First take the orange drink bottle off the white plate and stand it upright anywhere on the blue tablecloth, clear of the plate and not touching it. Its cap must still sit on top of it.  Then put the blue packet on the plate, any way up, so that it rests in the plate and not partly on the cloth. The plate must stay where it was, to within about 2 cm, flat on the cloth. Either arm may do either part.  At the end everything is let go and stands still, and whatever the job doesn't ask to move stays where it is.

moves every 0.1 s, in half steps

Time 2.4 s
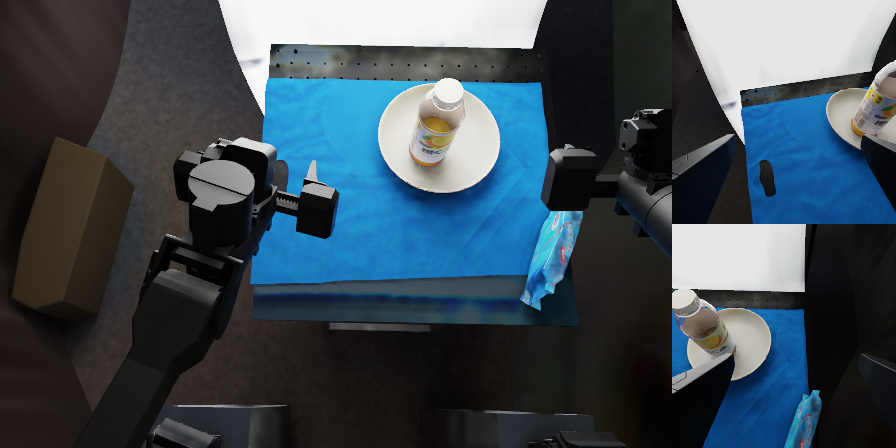C572 R580647319503561579600498498087 L477657322525548584596500472086

L528514502506508500500
L528516502506508500500
L520512502504506498500
L523510502504506498500
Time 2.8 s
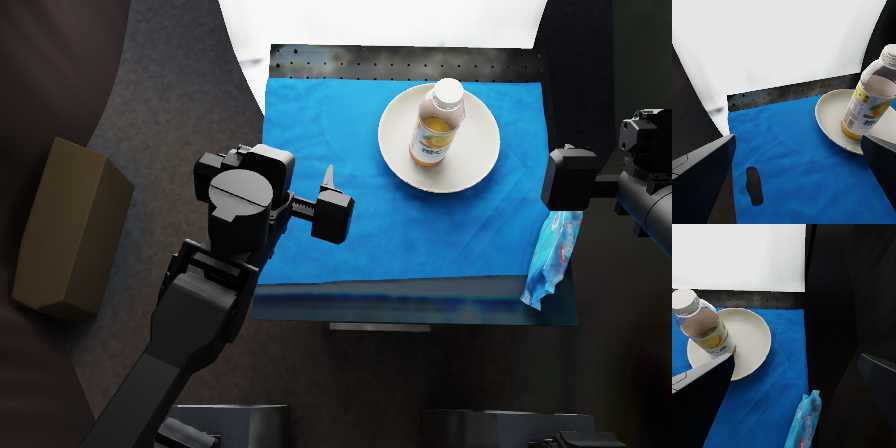C572 R580647319503561579600498498087 L483660322529544585594501467086

L524512501504506498500
L528512502504508498500
L528514502504508498500
L528514502504508498500
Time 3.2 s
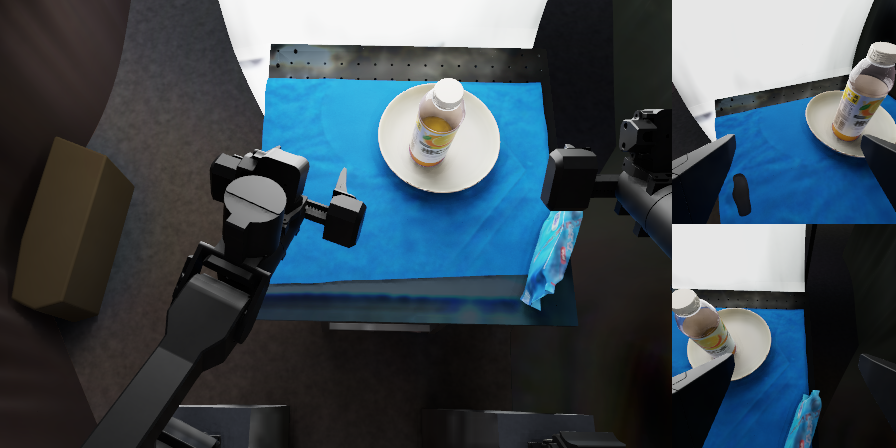C572 R580647319503561579600498498087 L488663323534541585593500463086

L530514500504508498500
L528512502504508498500
L521512501503506500500
L521512501504506498500
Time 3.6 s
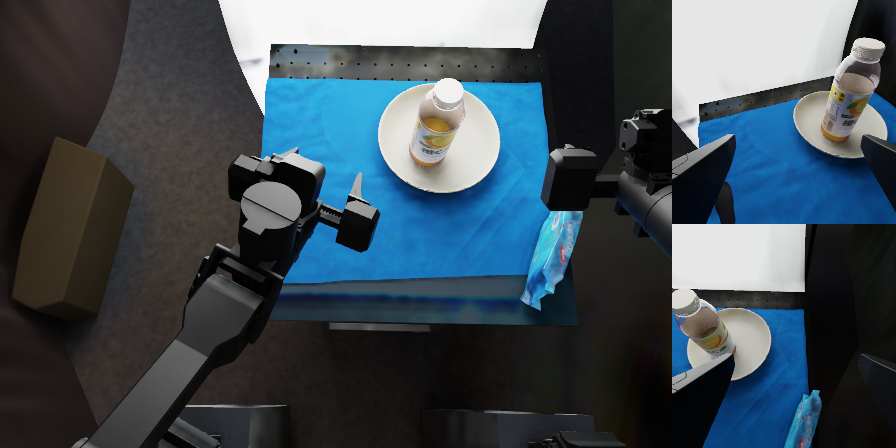C572 R580647319503561579600498498087 L492665323538539584591500459086

L524512501504506498500
L528512502506508500500
L528512502506508500500
L528514502506508500500
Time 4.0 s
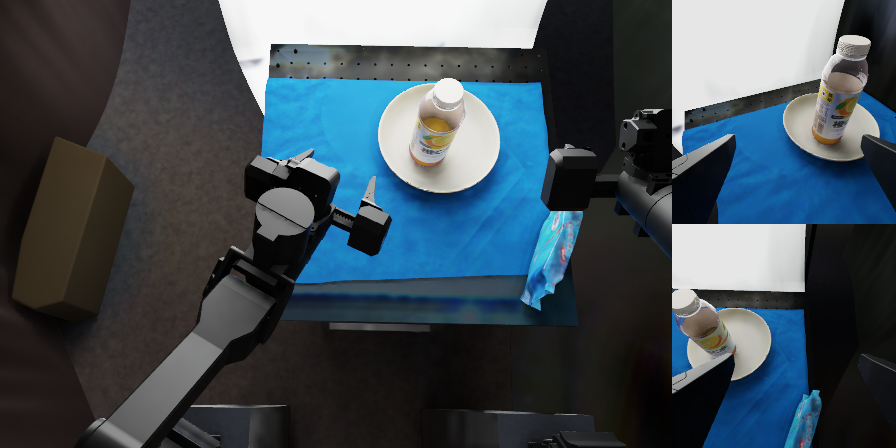C572 R580647319503561579600498498087 L497668324541536584589501455086

L528514502504508498500
L528512502504508498500
L521510501504506498500
L521510501504506498500
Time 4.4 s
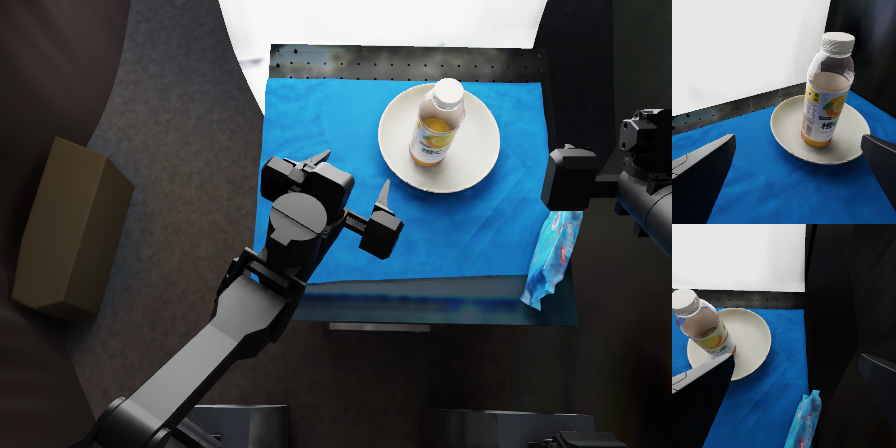C572 R580647319503561579600498498087 L502671325546533582587501451086

L524512503504506498500
L528512505504506498500
L528514505504506498500
L526514505504508498500
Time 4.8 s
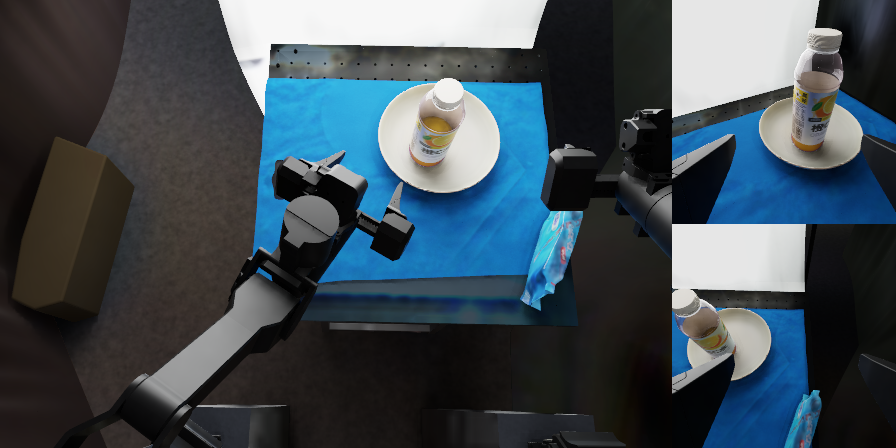C572 R580647319503561579600498498087 L507674326550530581585502447086

L527512506504508498500
L528512505506506500500
L521510503503504500500
L517508508503504500500
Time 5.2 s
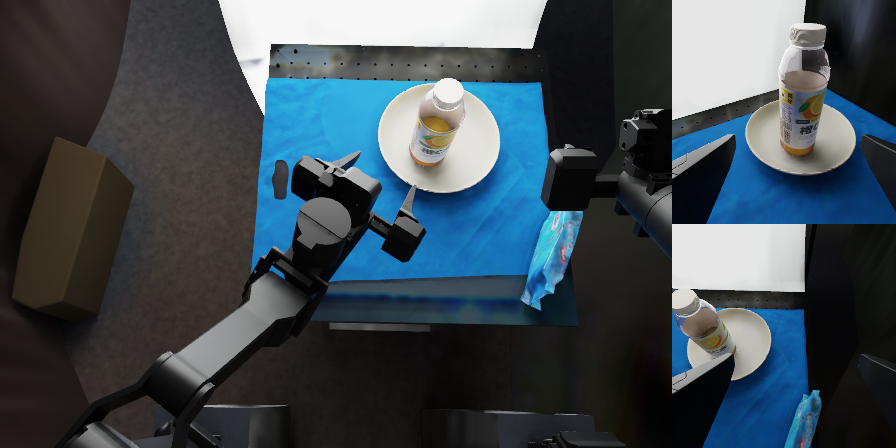C572 R580647319503561579600498498087 L512676327553528580583503444086

L516508512
L517508511
L516506509501502499500
L516506509
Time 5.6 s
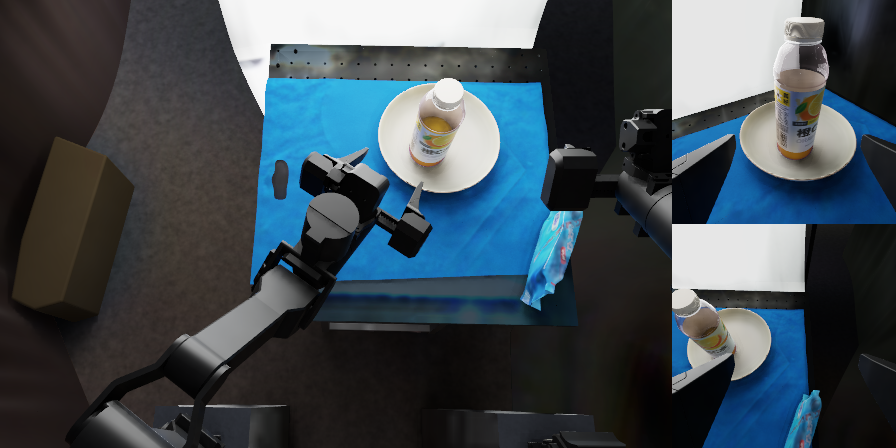C572 R580647319503561579600498498087 L515678329554527580582503443086

L513506509503504500500
L513504509
L513502507
L510502507
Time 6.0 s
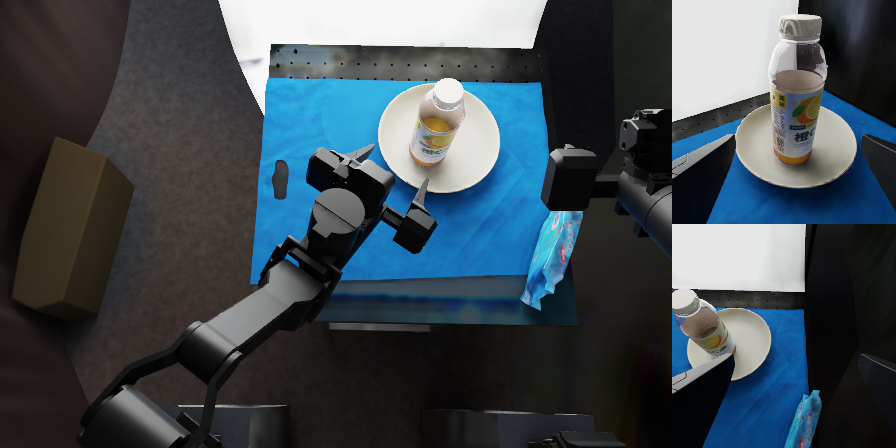C572 R580647319503561579600498498087 L517679331555526579581503442086

L509504505
L509504505
L504500504
L504502504
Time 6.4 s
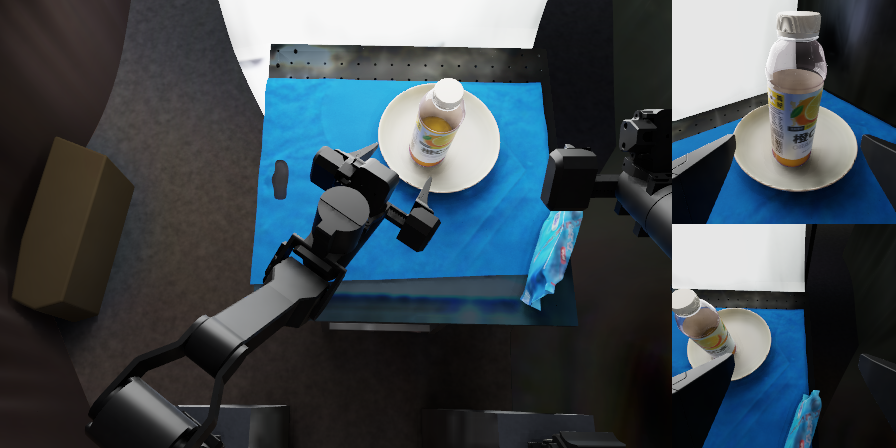C572 R580647319503561579600498498087 L518680331555526579581503442086

L506500505
L507502507
L507502507
L506502505
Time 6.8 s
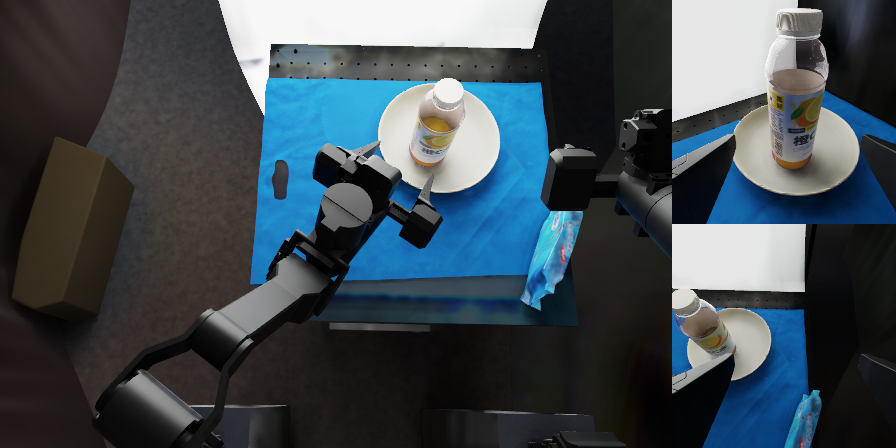C572 R580647319503561579600498498087 L519681333555526579581503442086

L506502505
L507502507
L507502507
L506502505
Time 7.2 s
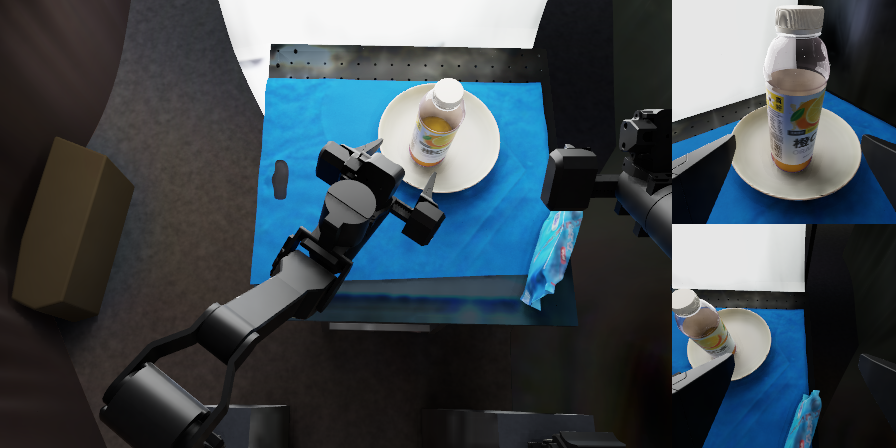C572 R580647319503561579600498498087 L520681334555526579581503442086

L503500503
hold
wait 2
L507500510501502499500
L513502521
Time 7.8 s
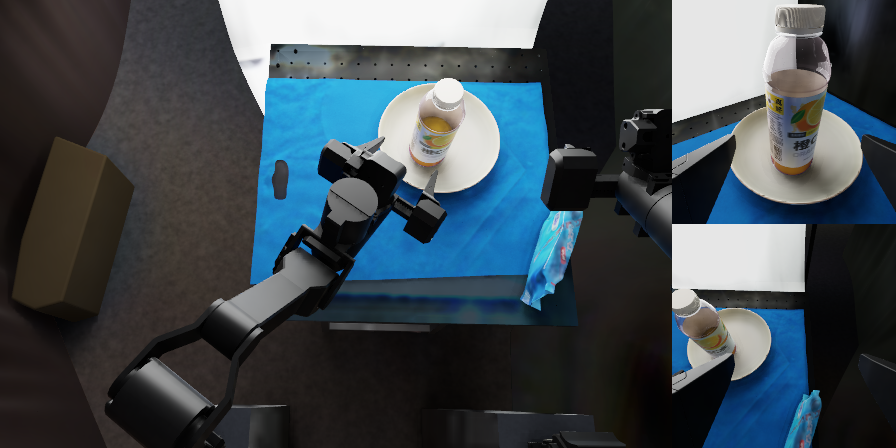C572 R580647319503561579600498498087 L521681335555526579581503442086

L518502525
L515502519
L515504519
L518502522
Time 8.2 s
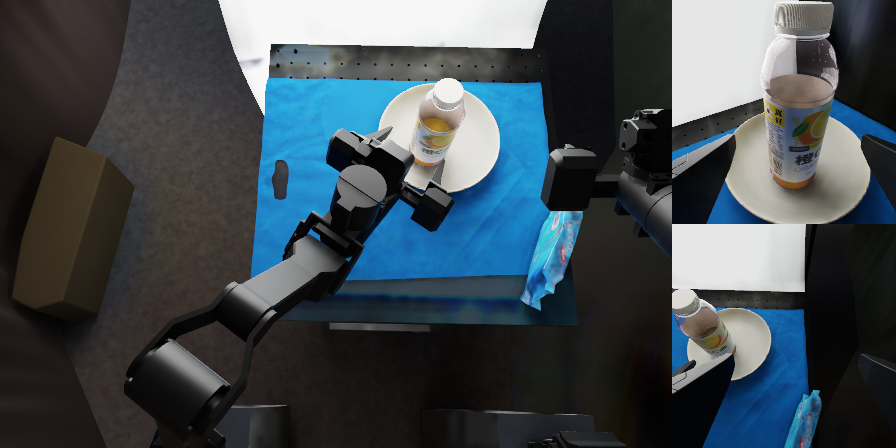C572 R580647319503561579600498498087 L524682339556526579581503442086

L519502523
L519502523
L518504522
L513502515
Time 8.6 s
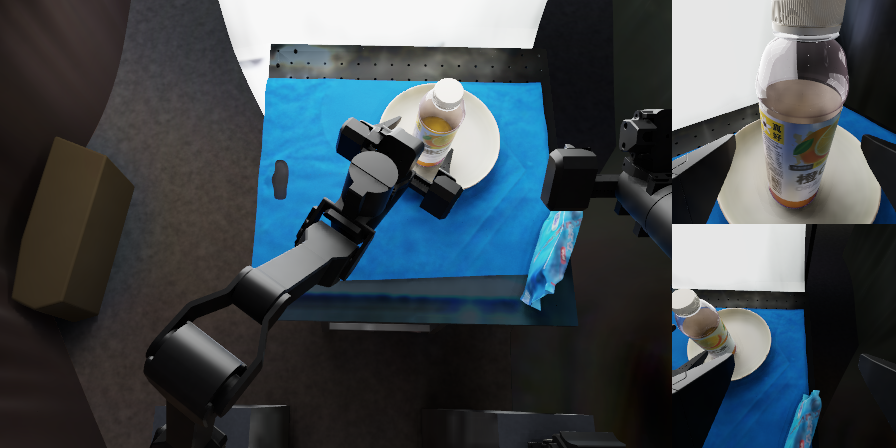C572 R580647319503561579600498498087 L527683344556526579581503442086

L513502515
L513504515
L512502517
L510500515
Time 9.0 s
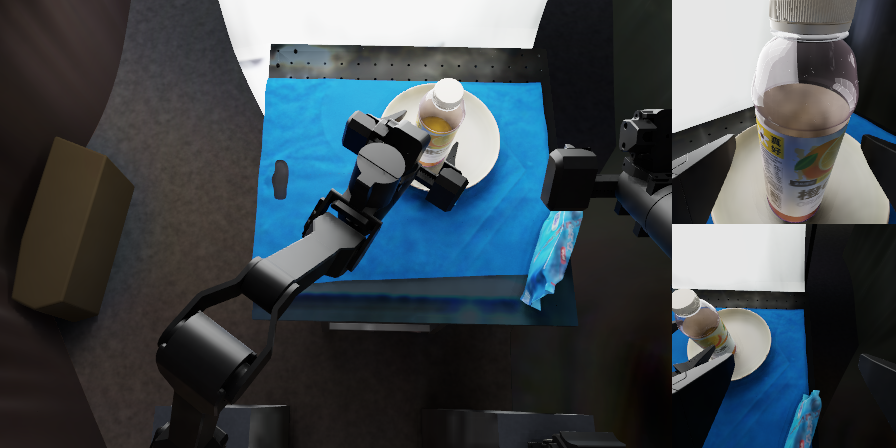C572 R580647319503561579600498498087 L530684347556526579581503442086

L512500514
L510502512
L509502511
L509502508
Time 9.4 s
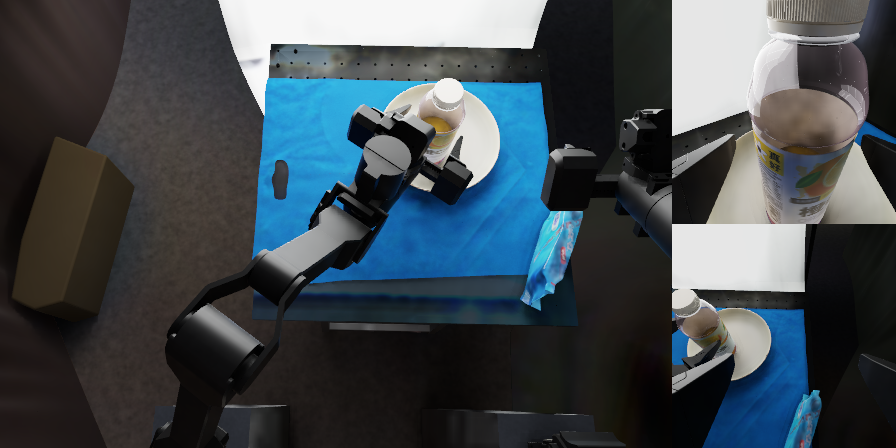C572 R580647319503561579600498498087 L531684350556526579581503442086

L507502507
L507502507
L506500508
L506502508
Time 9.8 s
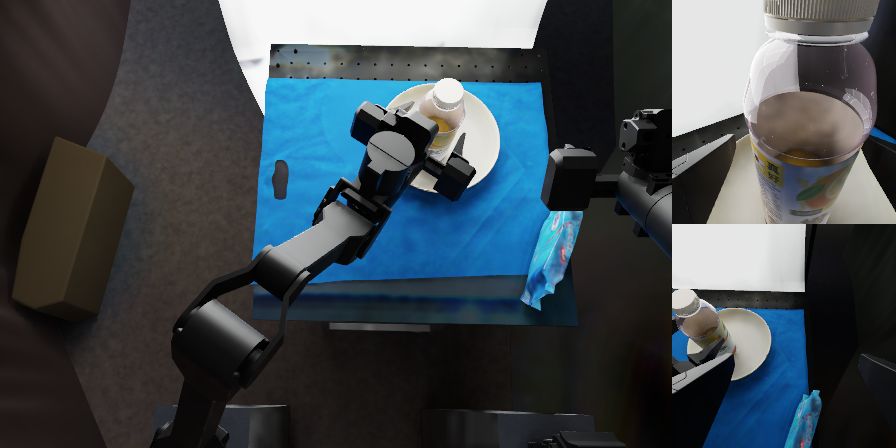C572 R580647319503561579600498498087 L533685351556526579581503442086

L506502508503502500500
L507500507
L506500505
L506500505
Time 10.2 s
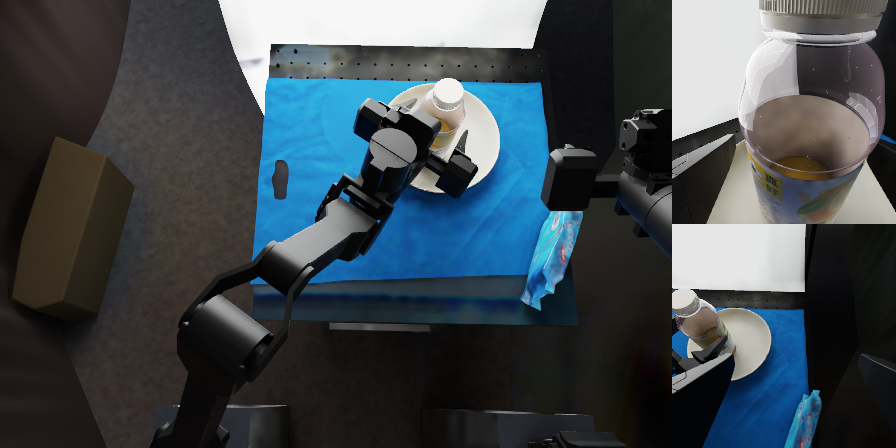C572 R580647319503561579600498498087 L534685353556525579581503441086

L507502507
L509502505
L507502507
L504500504500500500464
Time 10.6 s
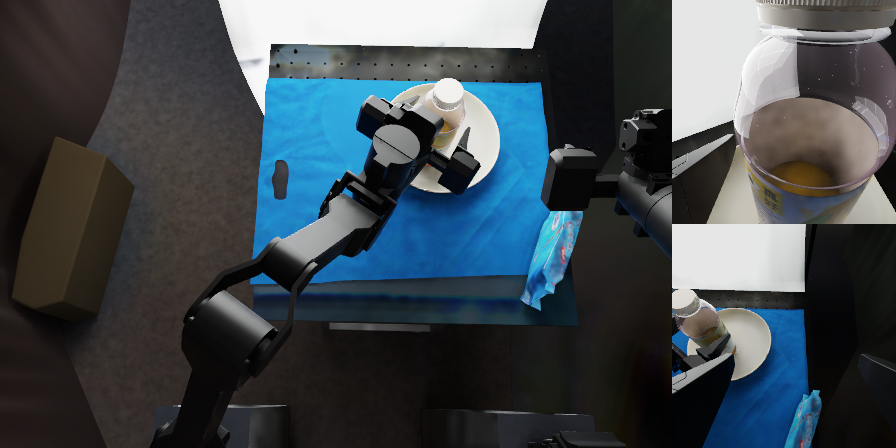C572 R580647319503561579600498498087 L535686354556525579581503441079

L501498501500500500464
L501500499500500500477
L501502499500502500490
L500502500500500500491
L501500499500500500491
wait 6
L500478500
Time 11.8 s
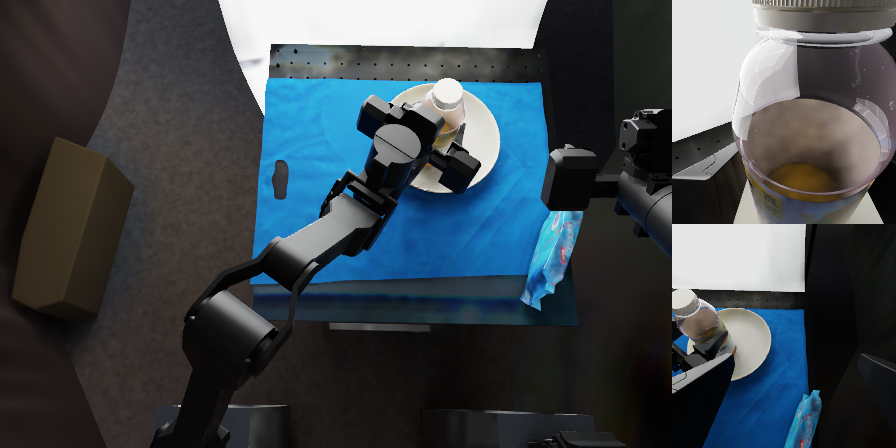C572 R580647319503561579600498498087 L535685354556525579581503441060

L499456499
L476438497500496500490
L457428493501494499490
L454456493500492500490
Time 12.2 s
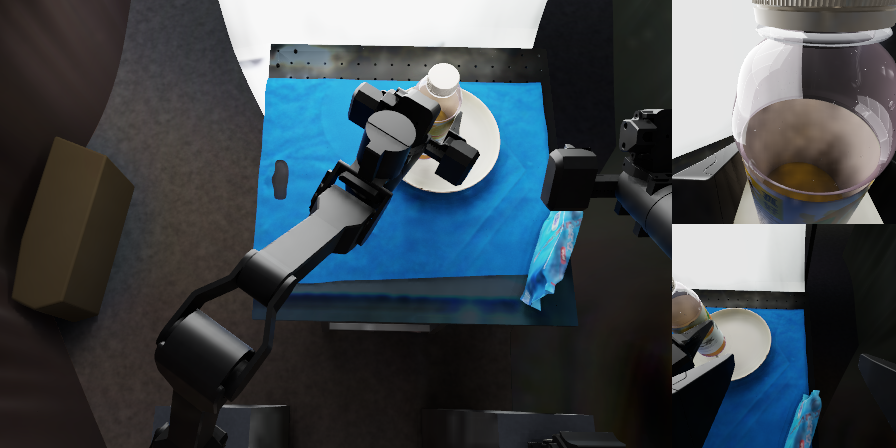C572 R580647319503561579600498498087 L530675353554525580582503443060

L463486496500494500490
L469500495500494500490
L469500495
L472494495501496499490
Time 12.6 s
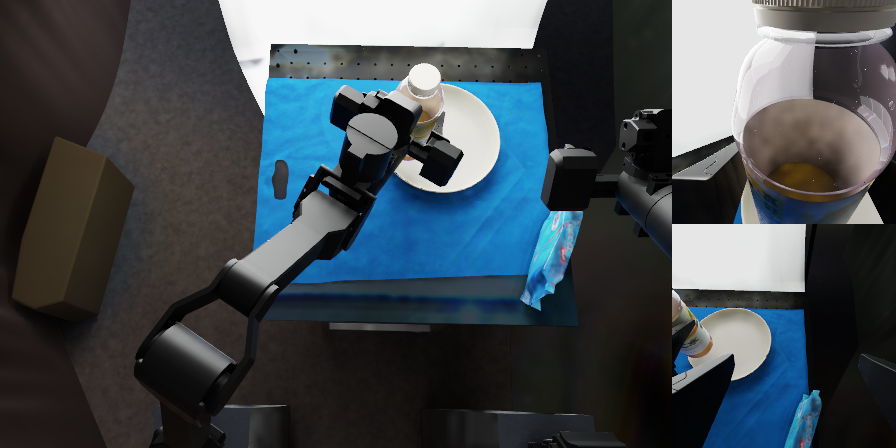C572 R580647319503561579600498498087 L525674352552526581584504445060

L470496497501494499490
L469496495
L474496495500496500490
L473498497500496500490
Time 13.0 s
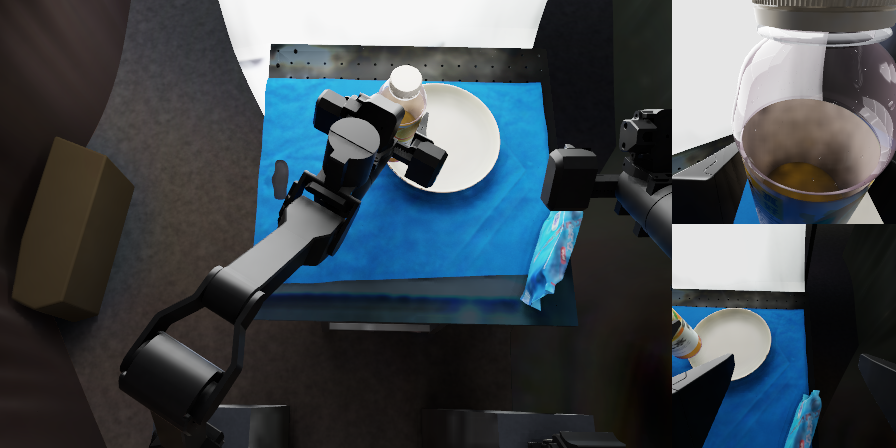C572 R580647319503561579600498498087 L518674351549526583586503448060

L473498497500494500490
L470498497
L467496497501494499490
L469498495
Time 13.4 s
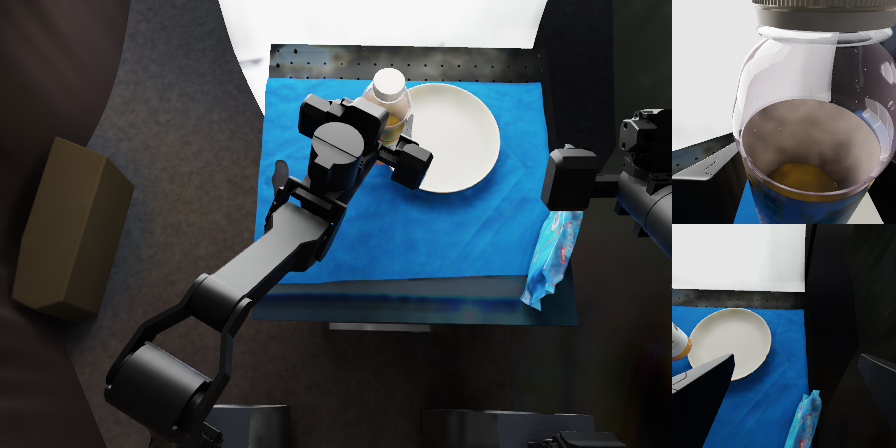C572 R580647319503561579600498498087 L513674350546526585587503452060

L470498494501494501490
L472498495
L474496498500496500490
L474500498501496499490
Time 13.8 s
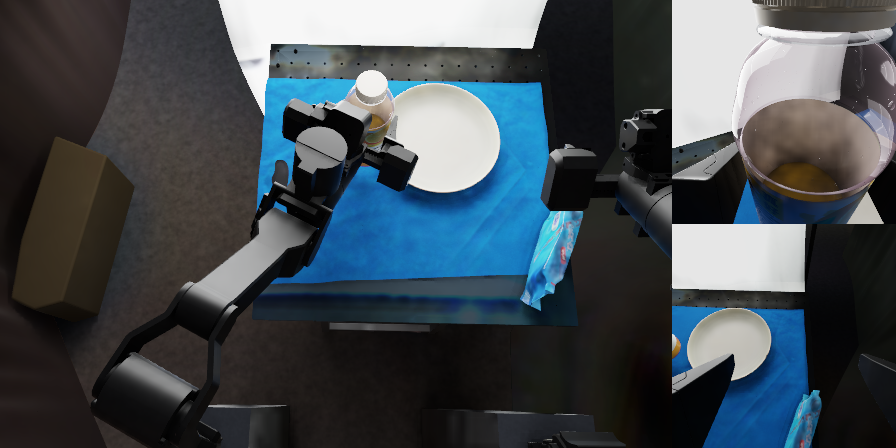C572 R580647319503561579600498498087 L507674349543526586589503454060

L473504497501494499490
L472506495
L470504497500494500490
L470504497
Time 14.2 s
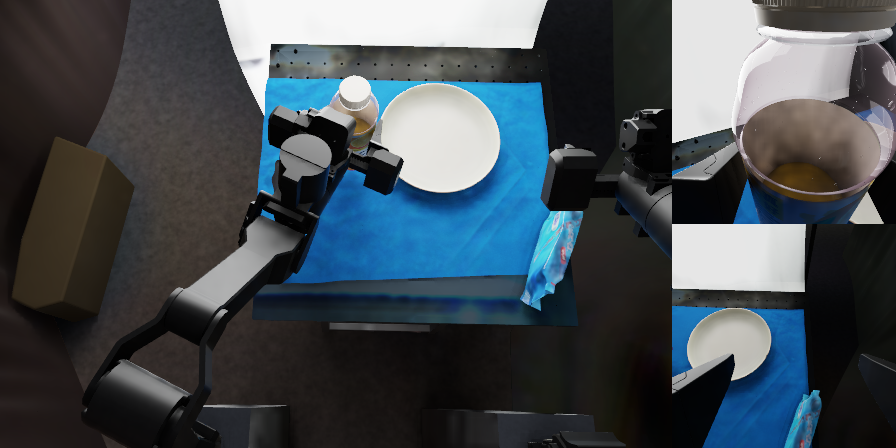C572 R580647319503561579600498498087 L502676348540526588590503457060

L470504497500496500490
L474504495501496499490
L484510496
L490514499
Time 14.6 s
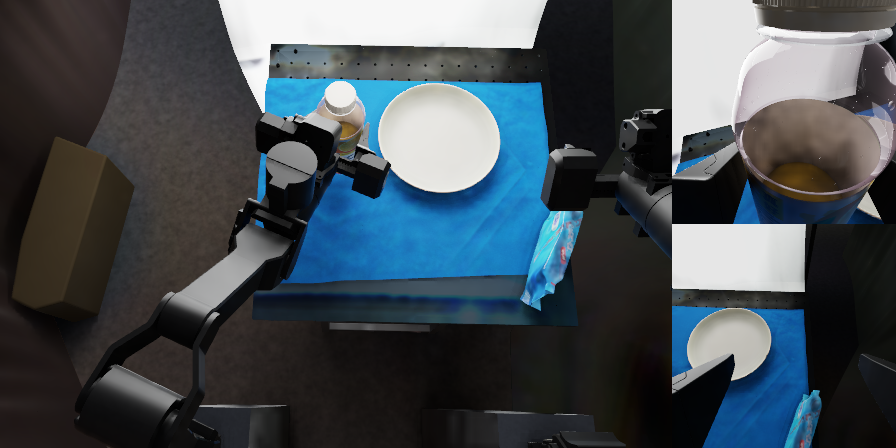C572 R580647319503561579600498498087 L498677347539526589591503459060

L494516500
L494516500501498501490
L494514500
L494512500
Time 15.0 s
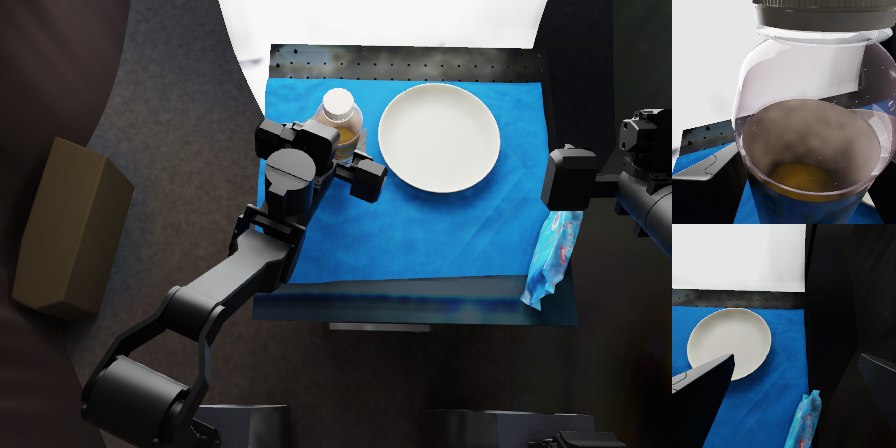C572 R580647319503561579600498498087 L497680347538525589591503459060

L494510500
L494510500
L497510500
L497506500
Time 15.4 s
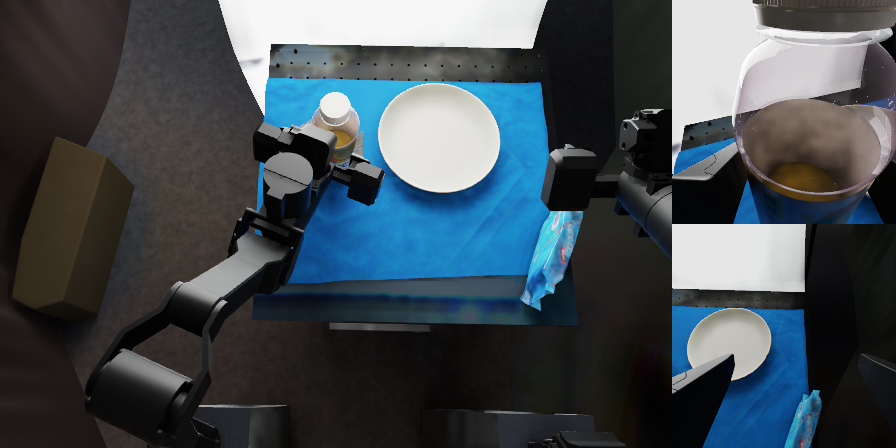C572 R580647319503561579600498498087 L496683347538525589592503460060

L497506503
L499508501
L499508501
L499506501
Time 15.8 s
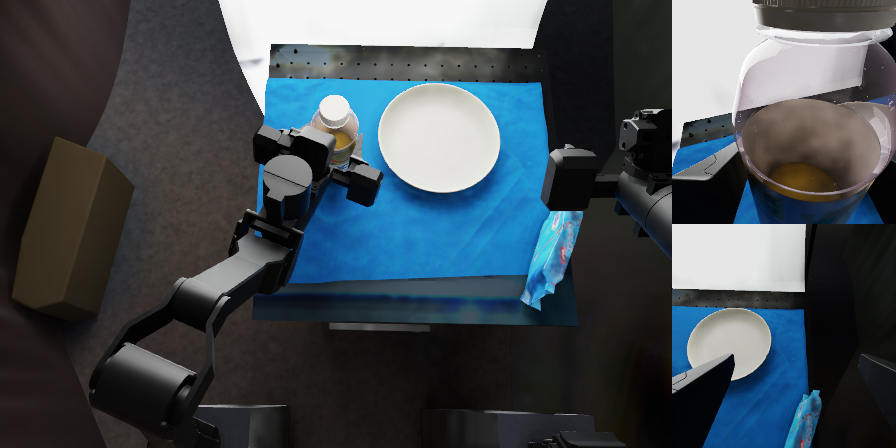C572 R580647319503561579600498498087 L496684347538525589592503460060

L500508500
L500508500
L500508500
L499508501
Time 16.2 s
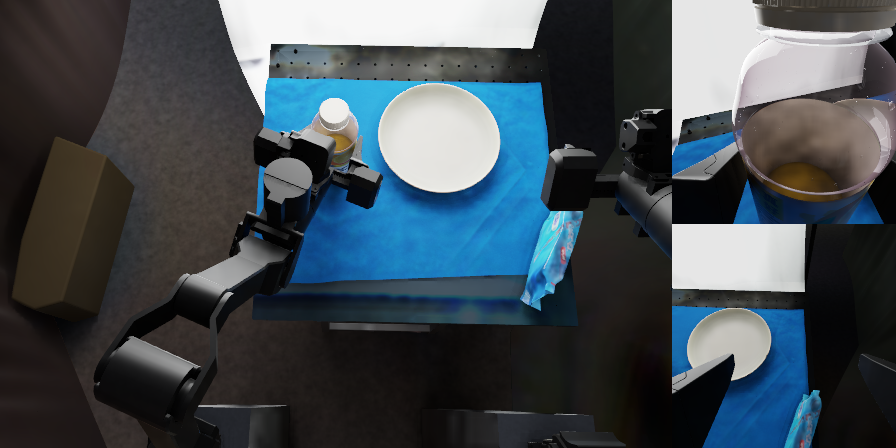C572 R580647319503561579600498498087 L496686347538525589592503460060

L499506501
hold
hold
hold
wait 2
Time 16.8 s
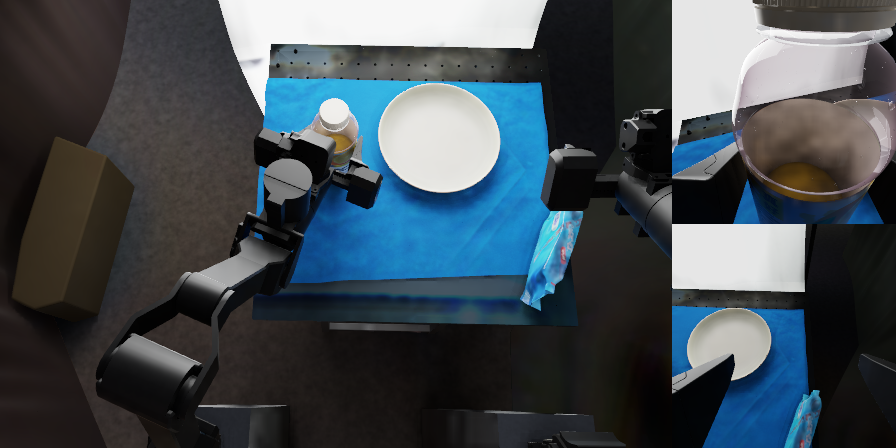C572 R580647319503561579600498498087 L496687347538525589592503460060

R500514492490504502500 L500500500499498501527
R499526483479508502500 L500502500497498500527
R500542470465512505500 L500500500499500499519
R500554462456516506500
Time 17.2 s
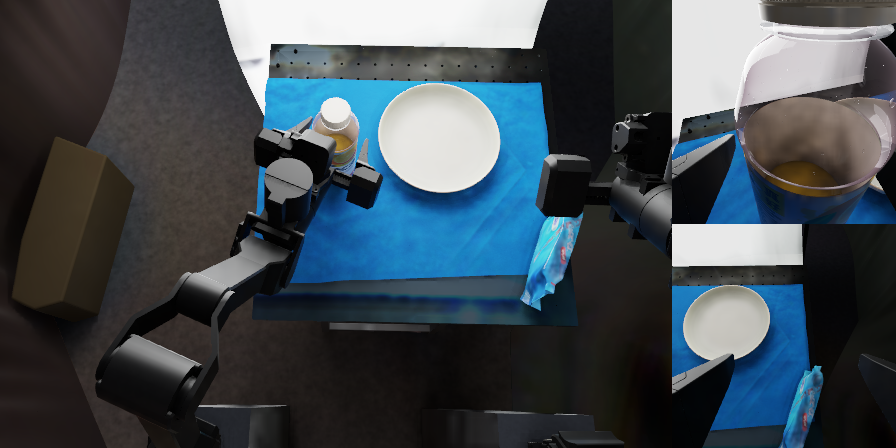C572 R579653314505573568600499493087 L496687347538525589592503460086

R500570450452520507500 L489494479
R498580443451524506500 L483492457
R499590439462526506500 L469482430
R499592436476526505500 L463474416
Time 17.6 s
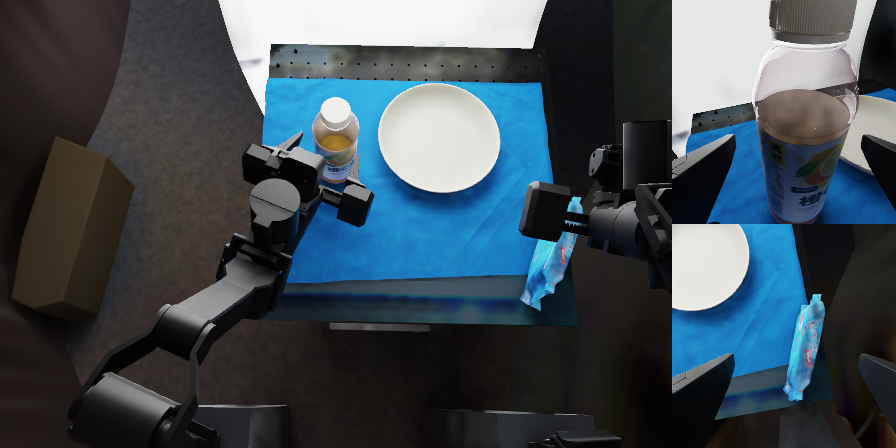C572 R579668301511590542597499477087 L491683337538525589592503460086

R499588439487526505500 L462466415
R499578445494524503500 L466458419
R500560459497518500500 L474462440
R499542472497512500500 L481472455
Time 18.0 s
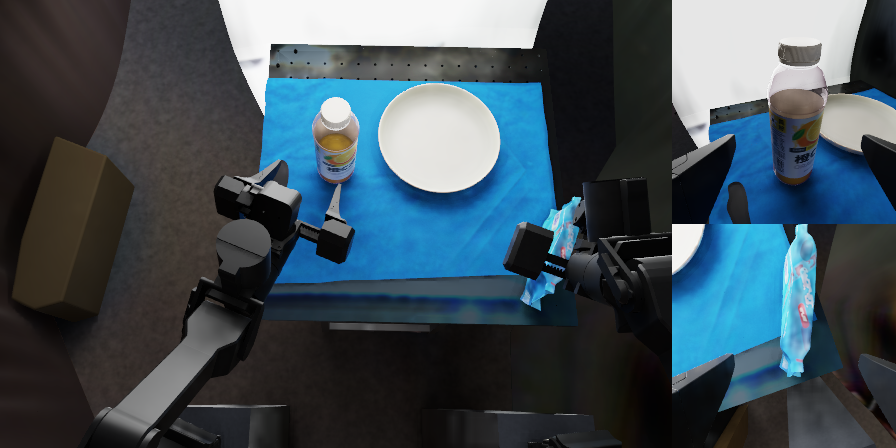C572 R578682290516592535593499462087 L485675323538525589592503460086

R501520487 L491488478
R501506496 L497498492
hold
hold
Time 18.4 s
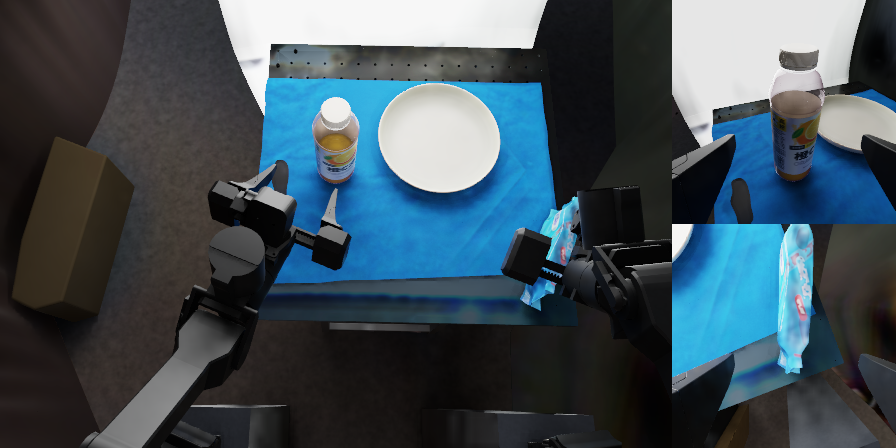C572 R578684289516592535592498461087 L484674321538525589592503460086

hold
R500510506500502500478
R503522508500502500478
R503528508500502500492
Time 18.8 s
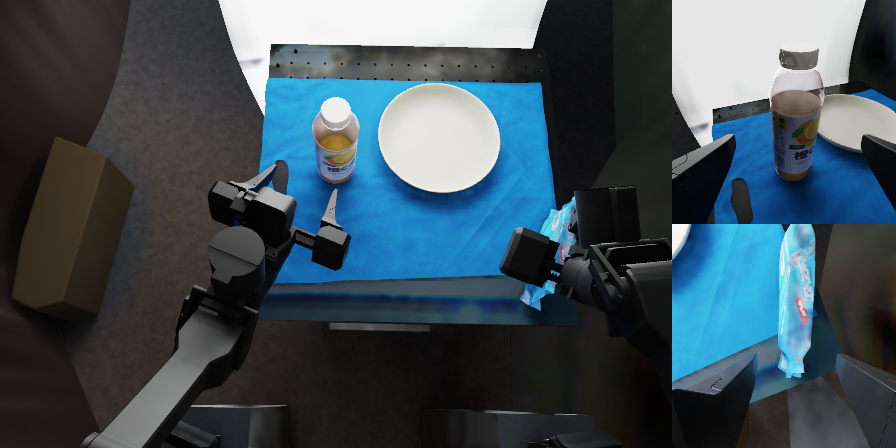C572 R578686290516592535592498461055 L484674321538525589592503460086

R503528508500502500509
R503528511
R505528510
R503526508
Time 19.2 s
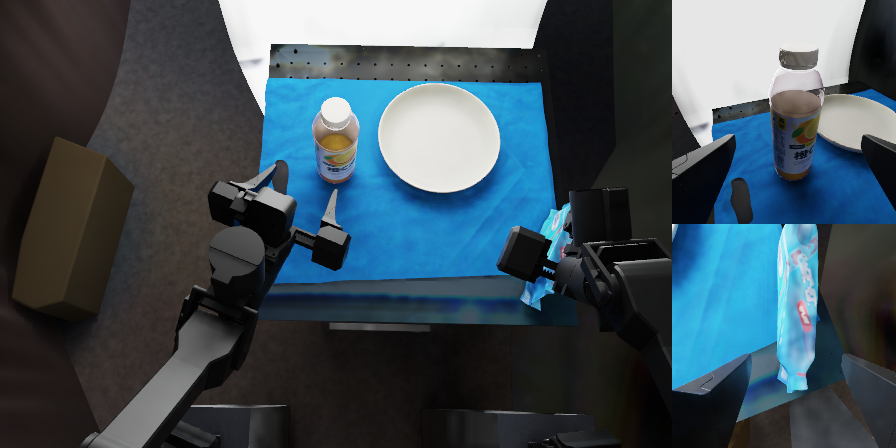C572 R579692292517592535591498459063 L484674321538525589592503460086

R502524507500502500500
R500516506
R502516504
R503516506
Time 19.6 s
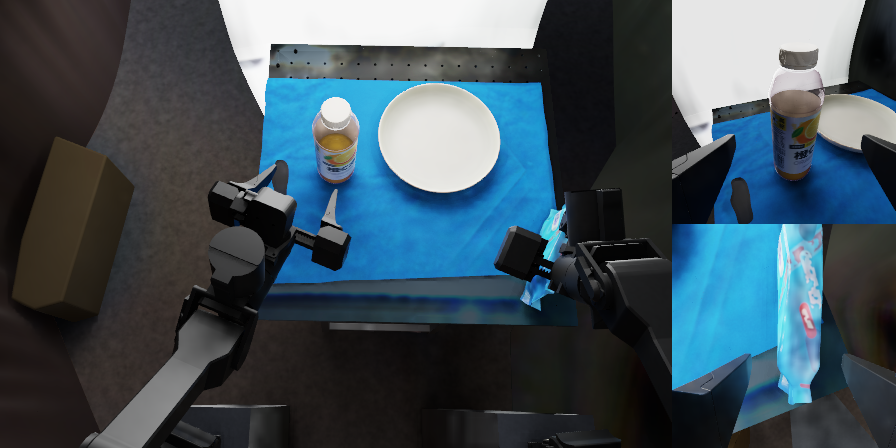C572 R579695293517592535591499459063 L484674321538525589592503460086

R503518506
R502516504
R502514504
R500512503500502500500
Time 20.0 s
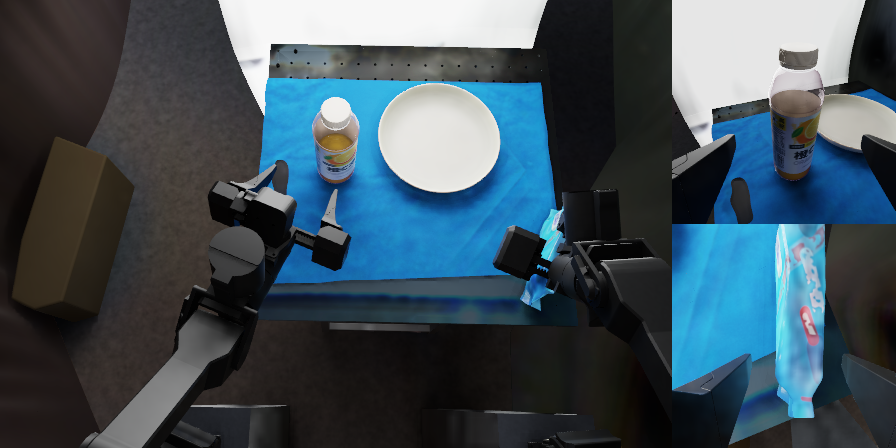C572 R580698294517592535591498458063 L484674321538525589592503460086

R502510504
R500512503
R500512503
R501510501
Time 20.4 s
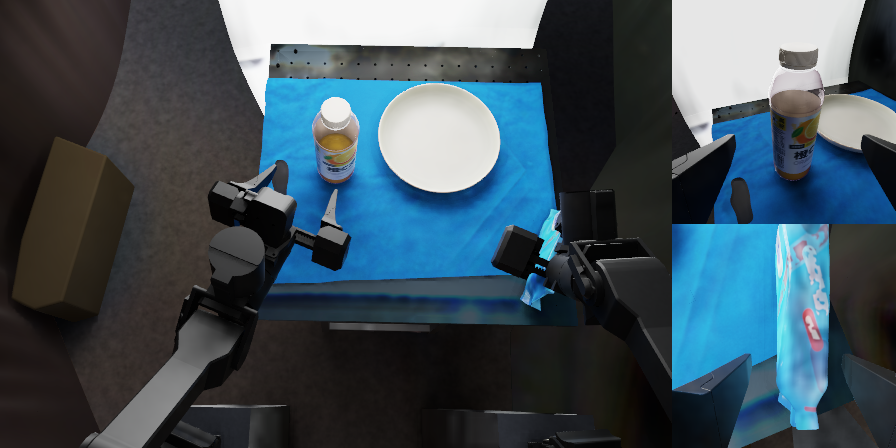C572 R580700295518592535591499458063 L484674321538525589592503460086

R501510501
R500510503
R500510503
R500510503
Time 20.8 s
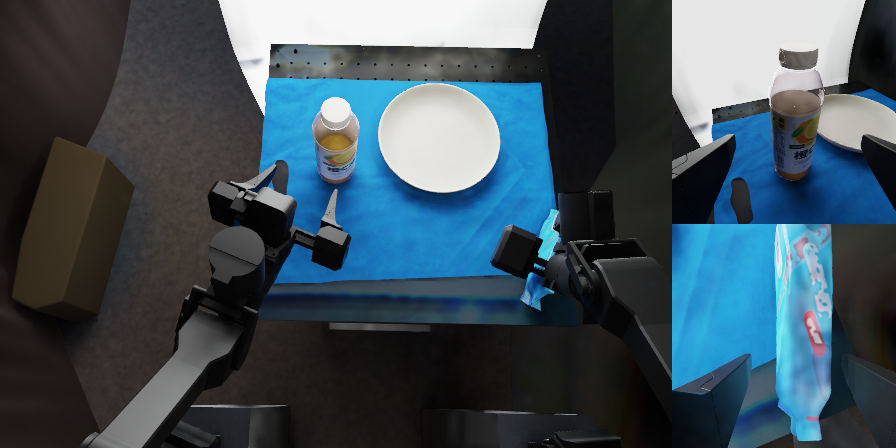C572 R580702295518592535590499457063 L484674321538525589592503460086

R503510503
R502508504
R500510503500502500500
R499508501
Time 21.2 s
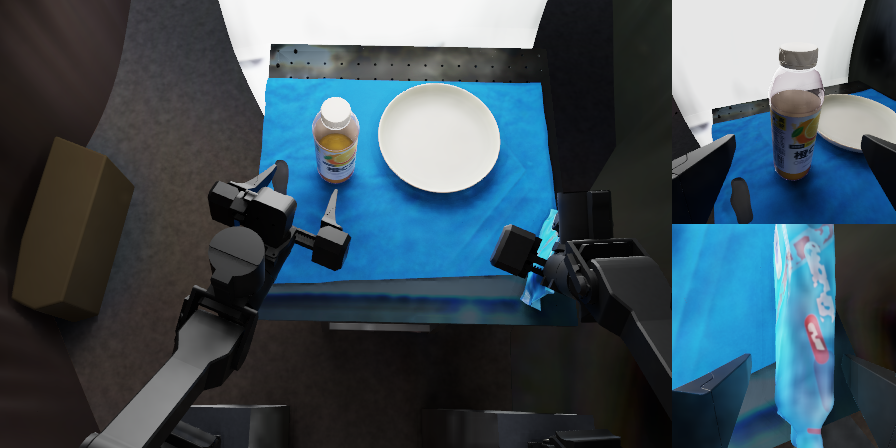C572 R580703296518592535590499457063 L484674321538525589592503460086

R499506499500500500460
R501502499500500500460
R500500500500500500460
R501500501500500500482
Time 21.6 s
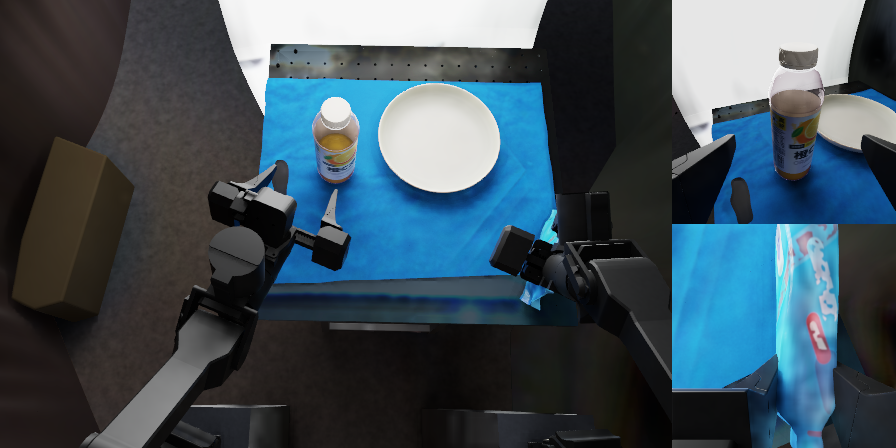C572 R580704296518592535590499457021 L484674321538525589592503460086

R500500500500500500489
R500500500500500500490
R500500500500500500490
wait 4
R500480500
R499458499
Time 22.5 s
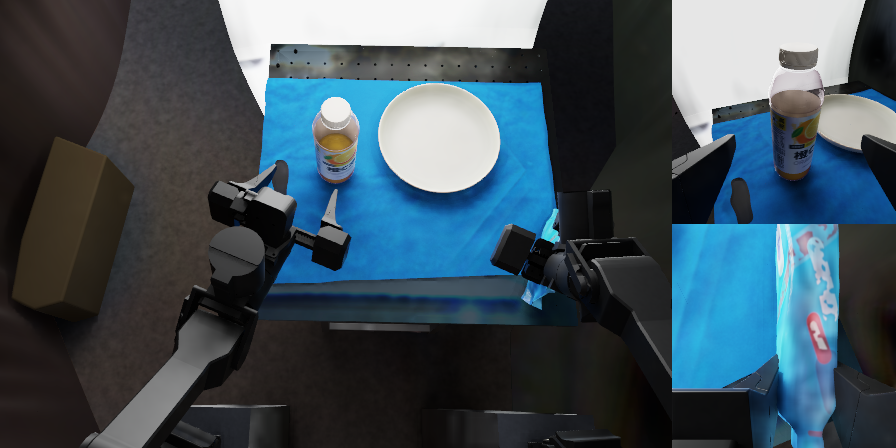C572 R581701296518592535590499457020 L484674321538525589592503460086

R489436515500496500490
R480428528500492500490
R459450555500482500490
R442480577500476500490
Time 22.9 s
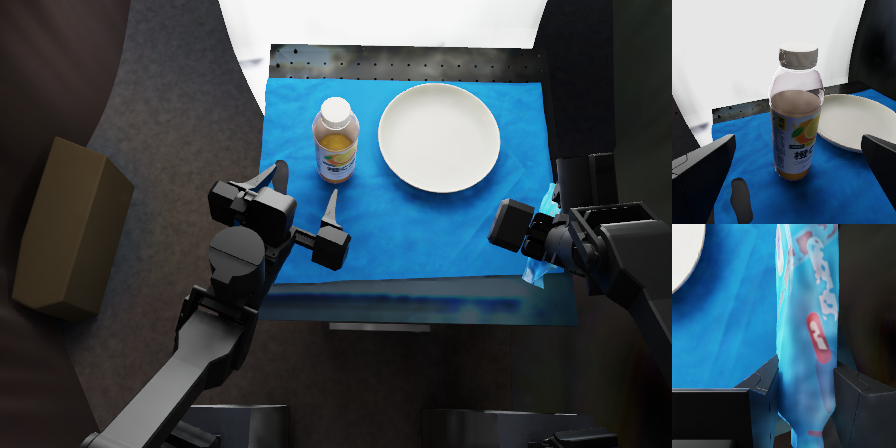C572 R577691301516592535592498462020 L484674321538525589592503460086

R434496589500472500490
R434496591500472500490
R434496591500472500490
R434498591500472500490
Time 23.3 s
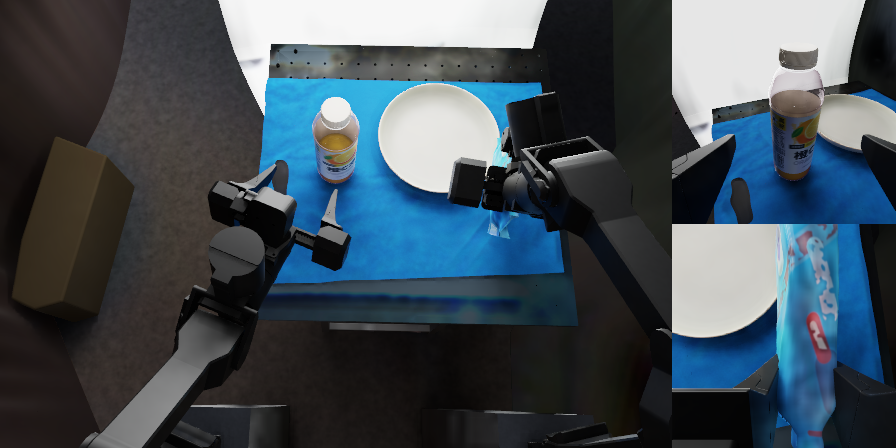C572 R564691320509592537598498481020 L484674321538525589592503460086

R434498589500474500490
R435498590500474500490
R437502589500474500490
R438504587500474500490
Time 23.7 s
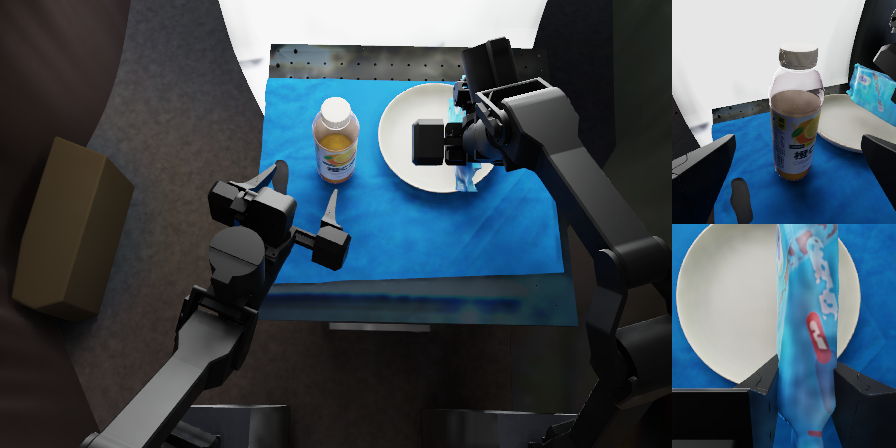C572 R551691341501592538600499501020 L484674321538525589592503460086

R457528558501484499490
R477550531501492499490
R493552510
R499536504
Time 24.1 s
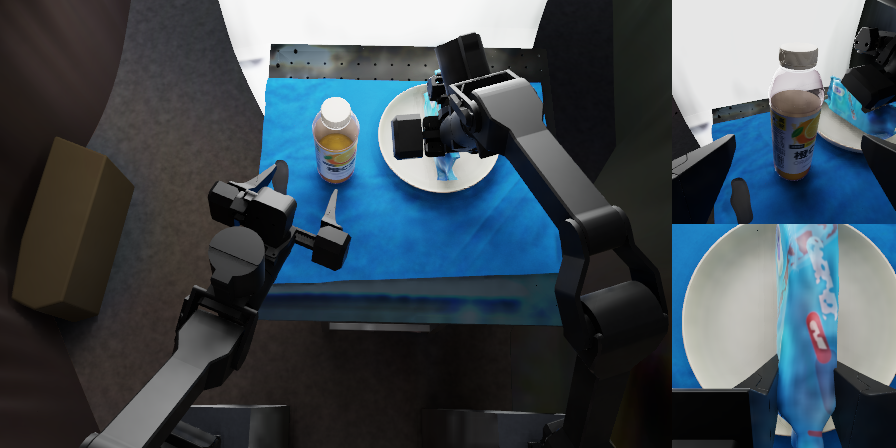C572 R546699347499592538600498507020 L484674321538525589592503460086

R501524501
R501520501
R500512500
R501506499
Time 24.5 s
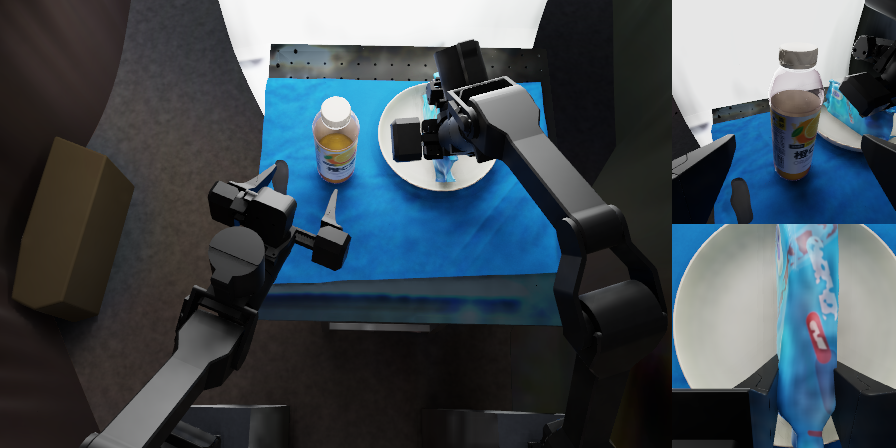C572 R546702348499592539600499507020 L484674321538525589592503460086

R501506499
R501504499
hold
R501504499
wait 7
R500500500499500501540
R500500500500500500540
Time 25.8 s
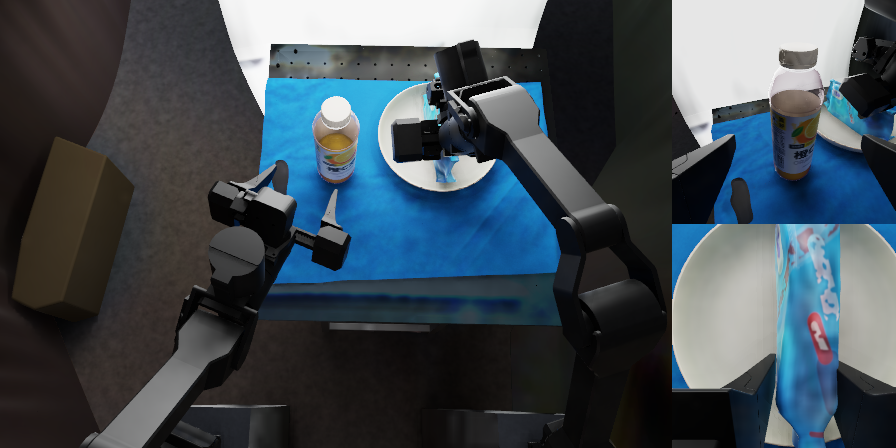C572 R546703347499592538600498507040 L484674321538525589592503460086

R499500499500500500540
R500496500500500500520
R500494503
R499496501
